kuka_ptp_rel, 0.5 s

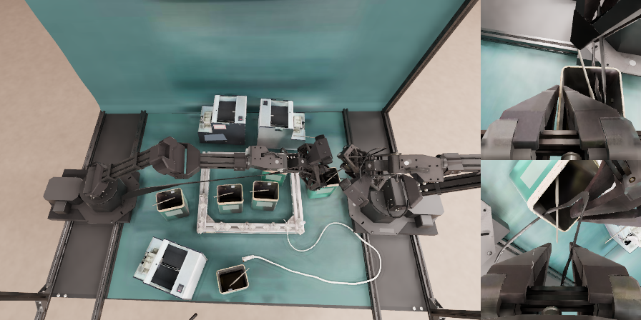R joints 0 -53 61 -21 67 -48, 74 -321 165, 34 26 -91, 54 74 41, 18. L joints 5 56 -49 15 27 -17, 93 -278 122, 18 -82 -55, -98 -22 0, 3. Camera -315 4 979, 45 1 -89, 4 -100 1

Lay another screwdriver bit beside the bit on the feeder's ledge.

R: PTP_REL {A1 -0.96, A2 1.95, A3 1.70, A4 -0.85, A5 -3.49, A6 0.86}
R: GRIP(18.4)
L: PTP_REL {A1 0.00, A2 -0.03, A3 -0.07, A4 -0.05, A5 0.10, A6 0.06}
L: GRIP(0.0)
